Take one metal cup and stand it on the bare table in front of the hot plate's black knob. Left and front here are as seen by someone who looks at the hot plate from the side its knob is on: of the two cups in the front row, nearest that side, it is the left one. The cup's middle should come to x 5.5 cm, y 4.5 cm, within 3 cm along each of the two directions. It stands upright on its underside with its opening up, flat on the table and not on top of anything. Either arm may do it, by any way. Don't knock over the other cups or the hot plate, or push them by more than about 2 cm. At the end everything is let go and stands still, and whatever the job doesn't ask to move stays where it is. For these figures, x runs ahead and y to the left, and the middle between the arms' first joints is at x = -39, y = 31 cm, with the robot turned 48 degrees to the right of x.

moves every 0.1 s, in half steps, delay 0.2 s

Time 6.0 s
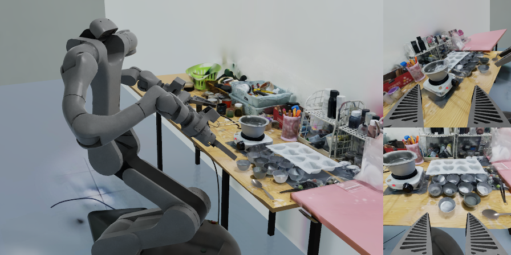C520 R541682663567568529540500408084e417641602 L524662735587536466456526414119e371621797

R513500500500498500500
R513502500498496501500
R511502502
R511502500
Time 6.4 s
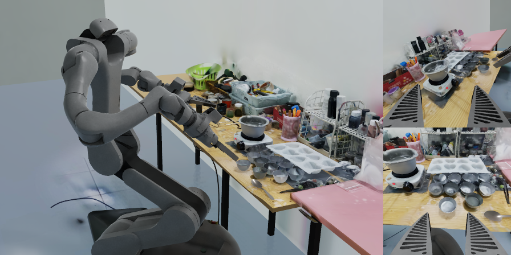C520 R543683664565569531542501409084e419638601 L524662735587536466456526414119e371621797

R509506501498496501500e512486491
R509506501e514482491
R519494493497498499500
R514498497
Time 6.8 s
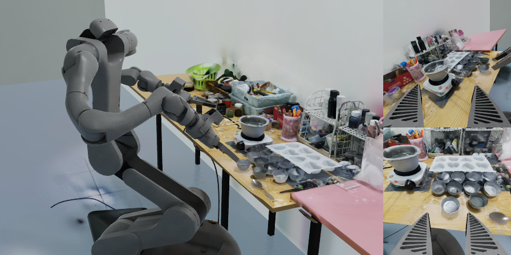C520 R544685665563570532545501411084e422637601 L524662735587536466456526414119e371621797

R511502500498498501500
R507504502
R506500498
R503502497e504492494
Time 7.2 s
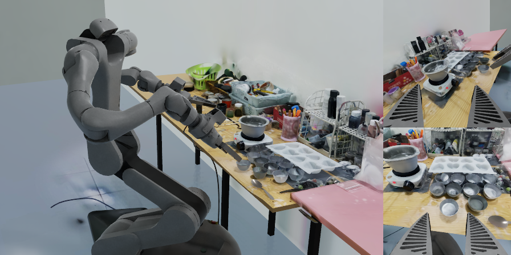C520 R546684665563571533546500411084e424636601 L524662735587536466456526414119e371621797

R500502496
R505494496
R504496499
hold
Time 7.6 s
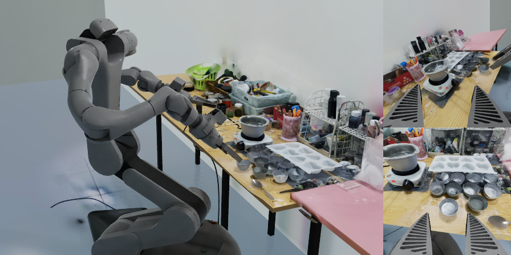C520 R546685665563571532546500411084e424635600 L524662735587536466456526414119e371621797

hold
hold
hold
hold
hold
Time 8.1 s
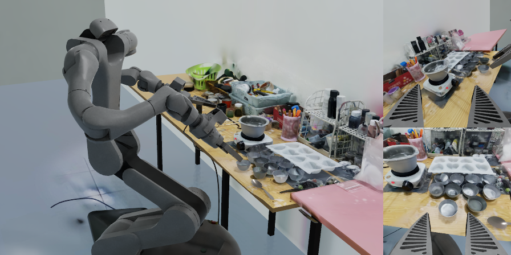C520 R546684665563571532546500411084e425635600 L524662735587536466456526414119e371621797

hold
R508508504
R515516507
R524518506
R518510504
R519510506
R522514507
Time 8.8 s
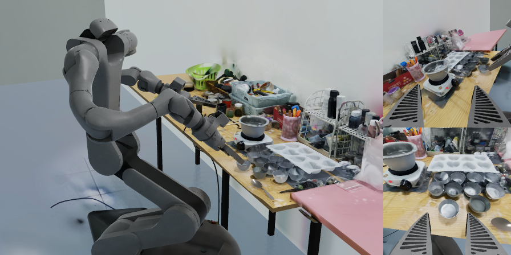C520 R549688666562571533546501411084e426636602 L524662735587536466456526414119e371621797

R522516509
R524516508
R520514508
R520512508
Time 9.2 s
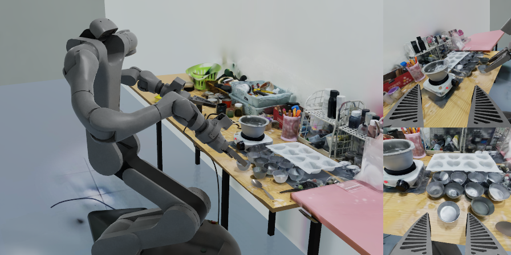C520 R552691668562571533546501411084e428637604 L524662735587536466456526414119e371621797

R520514508
R520512508
R517508505
R513506501
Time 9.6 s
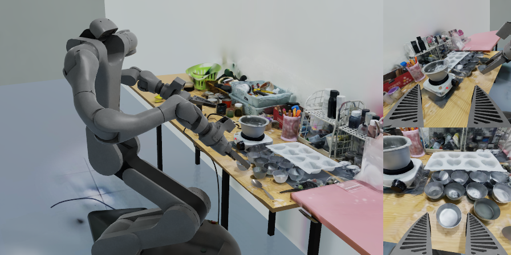C520 R555695670562571533546501411084e431638607 L524662735587536466456526414119e371621797

R513506501
R509504501497498499495
R506500500497498499495
R505498496499500498493
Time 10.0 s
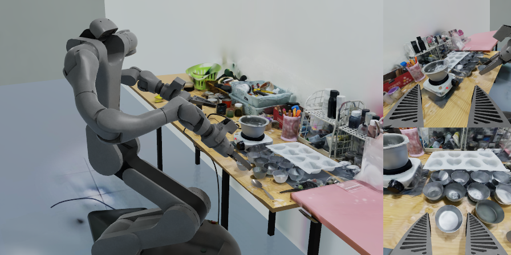C520 R557696671562571533546501411083e432639608 L524662735587536466456526414119e371621797

R503498497499500498493
R503500497497500499493
R501502497498500501493
R499502498500500500493
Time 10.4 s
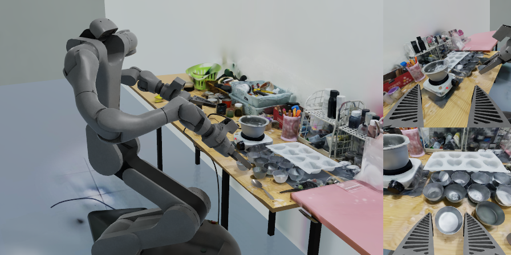C520 R558696671562571533547500412072e432638608 L524662735587536466456526414119e371621797

R499502496500500500493
R499500498500500500493
R500500500500500500493
R500500500500500500495
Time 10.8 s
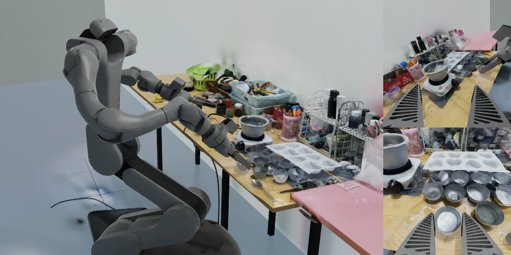C520 R558696671562571533547500412063e432638608 L524662735587536466456526414119e371621797

R500500500500500500507
R500488500
R500476500
R496472508
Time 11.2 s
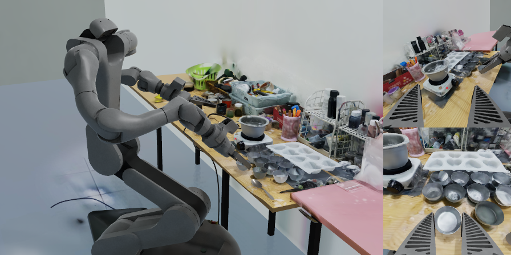C520 R558696671563571533547500412063e433638608 L524662735587536466456526414119e371621797

R495470515
R494472519
R495476517
R497486510
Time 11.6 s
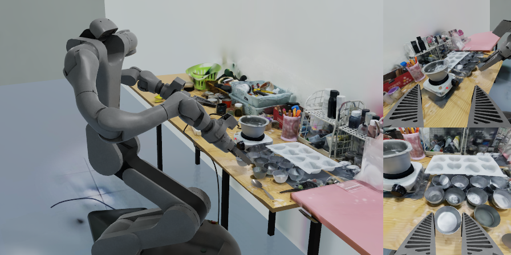C520 R558691672563571532546499411063e434638608 L524662735587536466456526414119e371621797

R498494505
R499496503
R499496503
R499496503
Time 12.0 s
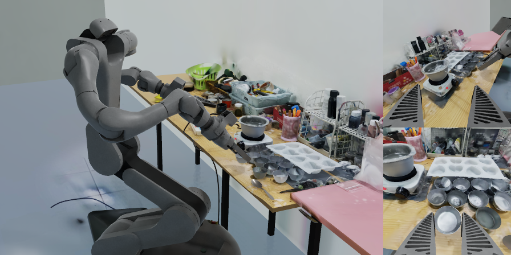C520 R557689673563571533547499412063e434637608 L524662735587536466456526414119e371621797

R499496503
hold
hold
hold
hold
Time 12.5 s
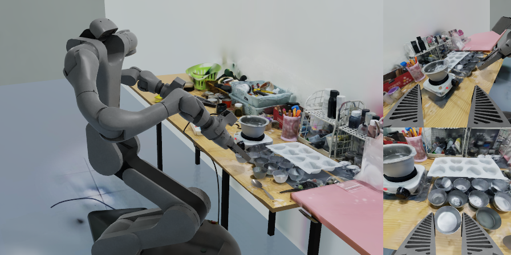C520 R557689673562571533547500412063e435637609 L524662735587536466456526414119e371621797

R496500512
R491500522
R486504531
R484506532
R487504524
R489504523
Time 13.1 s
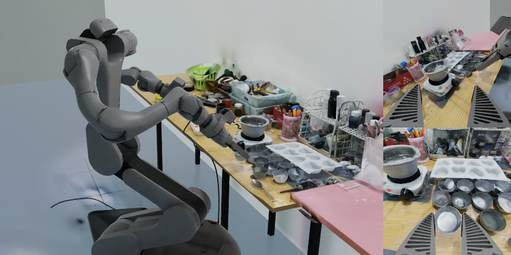C520 R556688677563571532547499411063e435638610 L524662735587536466456526414119e371621797

R488504526
R486506531
R486506531e501502504
R484504532e503500503
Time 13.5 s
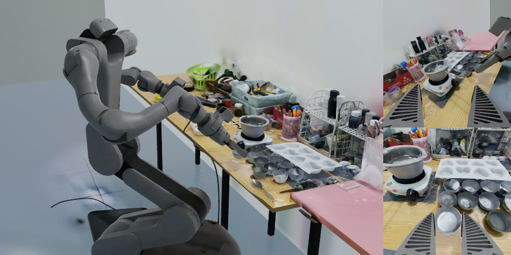C520 R554688682563571532547499411063e435640612 L524662735587536466456526414119e371621797

R491496529
R495498521
R492504524
R489506528
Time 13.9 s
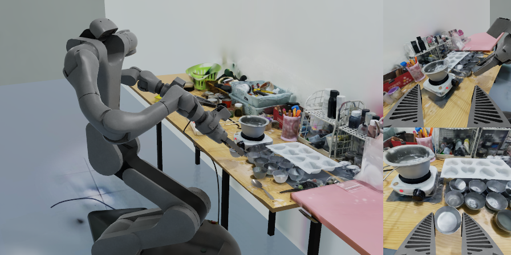C520 R552688687563571532547499412063e436641614 L524662735587536466456526414119e371621797

R485506535
R483508534
R482508532e502502506
R483508530e504500505
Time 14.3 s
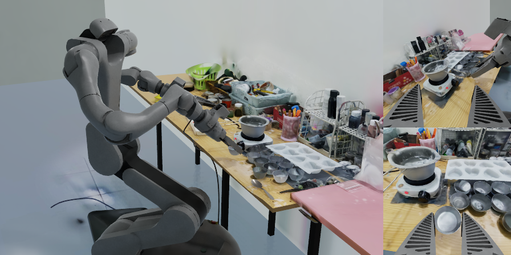C520 R551688691563570532546499411063e437642616 L524662735587536466456526414119e371621797

R497498520
R496502518
R492510520
R492514520
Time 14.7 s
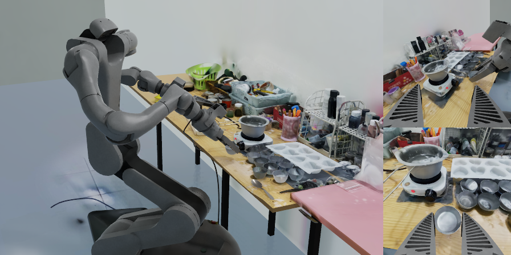C520 R548689696563571532547499412063e437643617 L524662735587536466456526414119e371621797

R494514517
R496512512
R497512510
R499510509
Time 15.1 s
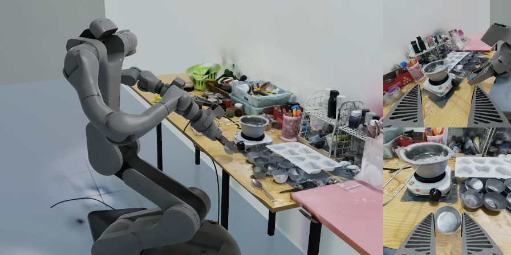C520 R547691699562571533547500412063e437644619 L524662735587536466456526414119e371621797

R499510509
R498510507
R498510507
R498510507
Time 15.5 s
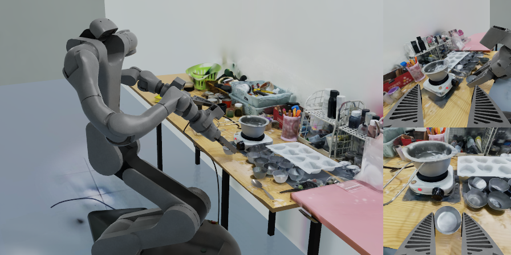C520 R546692701562571533547500412063e436645620 L524662735587536466456526414119e371621797

R500510506
R501512502
R502514499
R500516500
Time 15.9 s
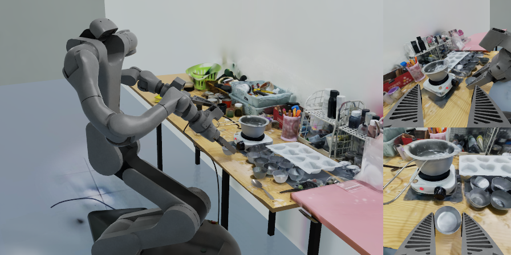C520 R546693703562571533547500412063e436646621 L524662735587536466456526414119e371621797

R499516498
R499516498
R501514497
R502510499
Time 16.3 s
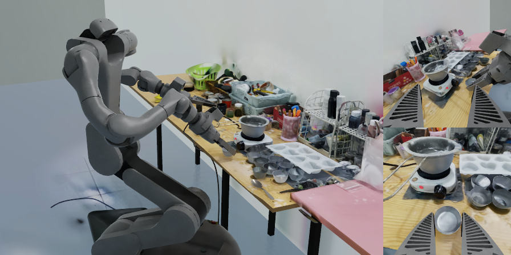C520 R546695703562571533547500412063e435646621 L524662735587536466456526414119e371621797

R502506499
R502504499
R502504499
R502504499
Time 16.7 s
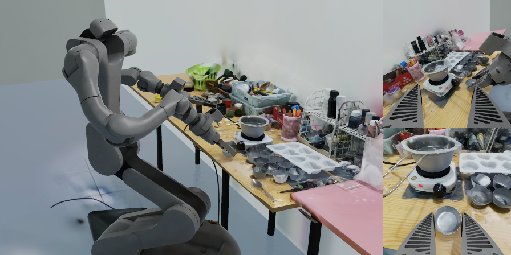C520 R546696703562571533547500412063e435646621 L524662735587536466456526414119e371621797

hold
hold
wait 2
R497502499500500500519
R497502499500500500519
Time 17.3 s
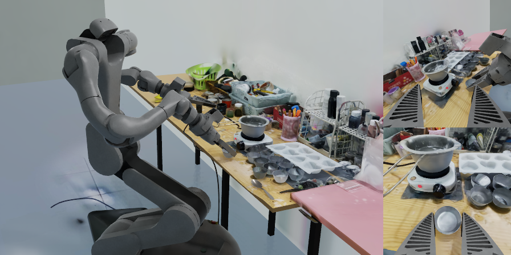C520 R546696703563571533547500412063e435646621 L524662735587536466456526414119e371621797

R500500500500500500512
hold
hold
hold
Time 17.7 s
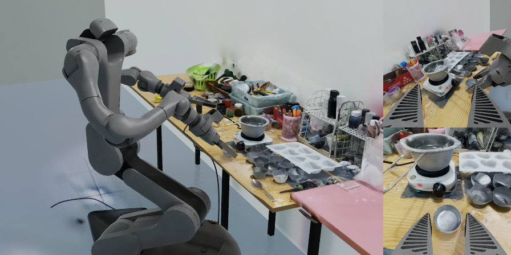C520 R546697703562571533547500412080e435646621 L524662735587536466456526414119e371621797

hold
R494490496
R486480492
R479480489
R483492494
R485492493
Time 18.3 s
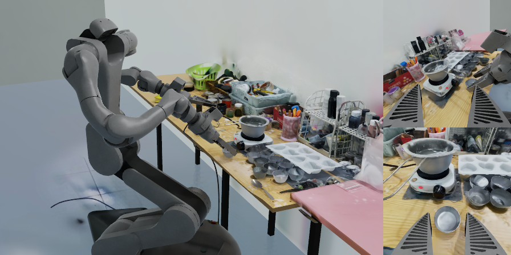C520 R545694702563570533547500412081e434646620 L524662735587536466456526414119e371621797

R482486492
R479482491
R478482491
R477482489
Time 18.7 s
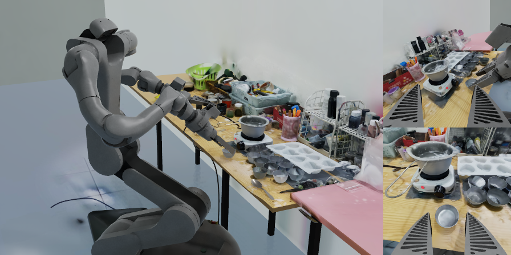C520 R542690700563570533547500411081e433646618 L524662735587536466456526414119e371621797

R477482489
R482486492
R483486494
R480482492e501484480
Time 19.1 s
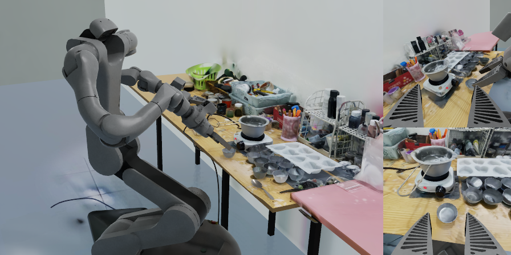C520 R539686698563570533546500411081e432645616 L524662735587536466456526414119e371621797

R479480491e502482476
R487474488
R488474490
R491478493
